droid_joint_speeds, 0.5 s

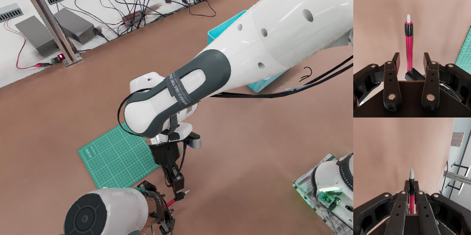R joints 34 35 11 -110 36 108 117, 242 -71 82, -76 18 -63, -64 0 77, 10. L joints -60 21 -7 -131 -33 169 -125, 240 -27 82, -1 -34 -94, 100 0 0, 42. Camera 153 -4 764, 39 -26 -88, -55 -84 0

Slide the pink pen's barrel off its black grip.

[0.00, 0.00, 0.00, 0.01, 0.00, 0.00, 0.00, 1.00, -0.01, -0.01, -0.01, -0.01, -0.01, 0.01, 0.00, 0.69]
